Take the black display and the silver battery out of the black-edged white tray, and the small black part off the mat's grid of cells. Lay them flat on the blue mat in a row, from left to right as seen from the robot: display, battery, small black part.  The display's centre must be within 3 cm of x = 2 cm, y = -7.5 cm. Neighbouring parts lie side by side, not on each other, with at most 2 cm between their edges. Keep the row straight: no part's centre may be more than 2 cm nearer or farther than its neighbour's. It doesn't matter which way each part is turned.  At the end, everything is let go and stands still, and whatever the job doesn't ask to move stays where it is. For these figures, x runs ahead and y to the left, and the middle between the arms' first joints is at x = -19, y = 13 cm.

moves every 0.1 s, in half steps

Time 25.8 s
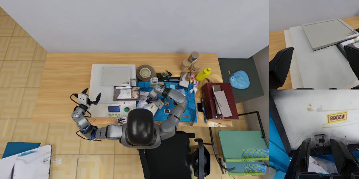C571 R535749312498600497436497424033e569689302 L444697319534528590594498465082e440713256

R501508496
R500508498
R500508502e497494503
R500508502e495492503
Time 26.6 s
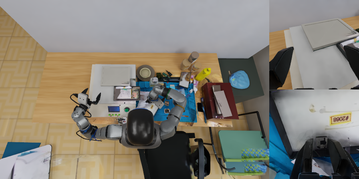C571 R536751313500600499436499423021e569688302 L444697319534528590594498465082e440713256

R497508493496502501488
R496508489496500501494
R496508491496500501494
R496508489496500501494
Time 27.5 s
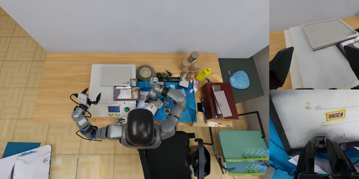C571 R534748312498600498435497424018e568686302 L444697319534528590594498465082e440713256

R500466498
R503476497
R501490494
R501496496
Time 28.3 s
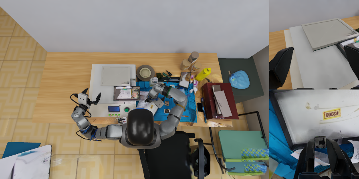C571 R534745312498600497435497424018e569684302 L444697319534528590594498465082e440713256

hold
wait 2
R525500499500508500500
R548500496500516500500
R567500492500524500500
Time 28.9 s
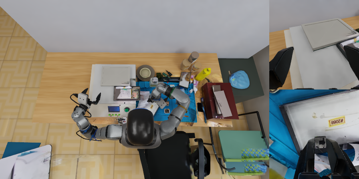C571 R540745311499600497430498429018e573683300 L444697319534528590594498465082e440713256

R571500493502524500500
R571500493504524501500
R571502495504524501500
R573500495504524501500
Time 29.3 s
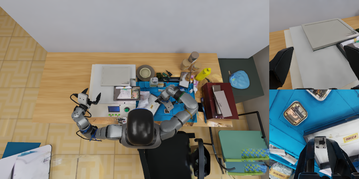C571 R552745309499600498420498440018e582681292 L444697319534528590594498465082e440713256

R572500497502524500500
R577500496502524498500
R579502494502526498500
R579502496502526498500
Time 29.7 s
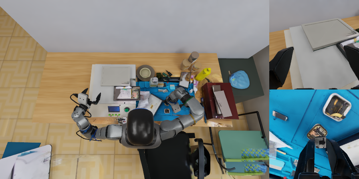C571 R567745307499600498410498455018e588679283 L444697319534528590594498465082e440713256

R549500500504516499500
R538512504504512499500
R535524501502512500500
R539528500500512498500
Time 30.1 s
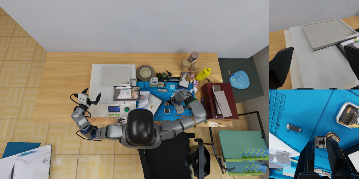C571 R574747307498600499407498463018e590679280 L444697319534528590594498465082e440713256

R532520503503510497500
R522520501503506497500
R515522499
R511520498
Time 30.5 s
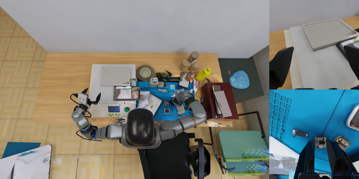C571 R576749307499600500406499466018e590680279 L444697319534528590594498465082e440713256

R507516497
R507516497
R507514497
R507512497
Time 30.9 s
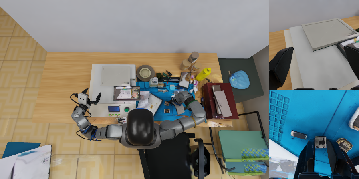C571 R576751308499600501406499466018e590681280 L444697319534528590594498465082e440713256

R507508497498502500514
R505506495498502500509
R507506495498500498505
R509506496
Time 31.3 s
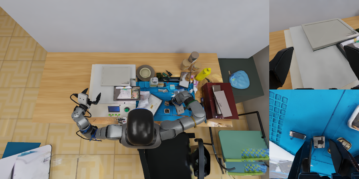C571 R576752308498600500406498466028e590681280 L444697319534528590594498465082e440713256

R509506496
R507506495
R506498499
R504492501
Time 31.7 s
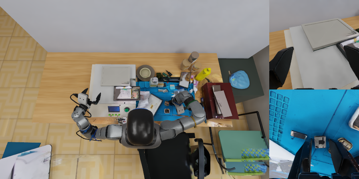C571 R576751308499600500406499466027e590681280 L444697319534528590594498465082e440713256

R500492500
R500496500
hold
hold
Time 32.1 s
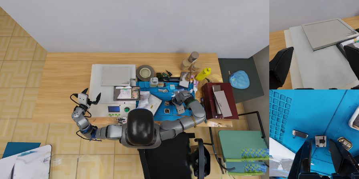C571 R577751308500600500406500466027e590680280 L444697319534528590594498465082e440713256

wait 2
R500490502
R497484503
R494460499
R493440492
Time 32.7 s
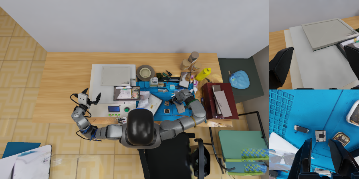C571 R576746309500600501406500466027e590679280 L444697319534528590594498465082e440713256

R490432490498502502540
R486436487498500502540
R490462488498500502540
R494484491498500502521
